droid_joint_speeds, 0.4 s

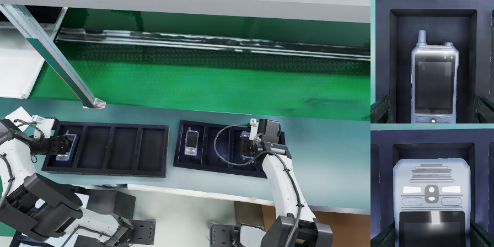R joints -8 86 56 -36 -1 -4, 341 -252 85, 41 -3 -91, -6 -100 0, 54. L joints 52 107 87 -54 18 47, 298 501 111, 41 1 -91, 4 -100 1, 73. Camera 76 11 837, 42 0 -91, 5 -100 2

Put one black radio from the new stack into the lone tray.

[-0.02, 0.13, -0.23, 0.36, -0.01, -0.02, 0.87, 0.02, 0.06, -0.28, 0.30, 0.04, 0.10, 0.26]
